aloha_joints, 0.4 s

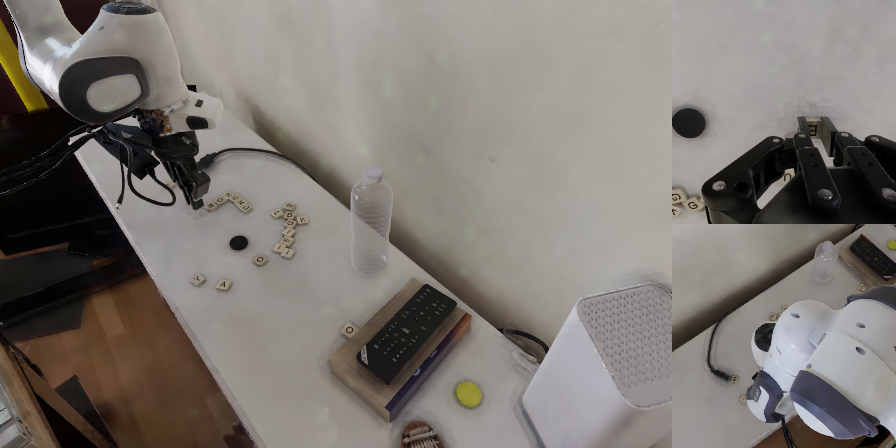R joints 7 36 -1 -142 8 179 0, 433 40 35, 0 0 -100, 1 100 0, 18. Camera 177 -588 575, 51 50 -70, 69 -73 -3
[0.131, 0.634, -0.015, -2.470, 0.146, 3.116, -0.005, 0.20]

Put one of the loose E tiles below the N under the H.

[0.114, 0.662, -0.013, -2.447, 0.119, 3.116, -0.007, 0.00]
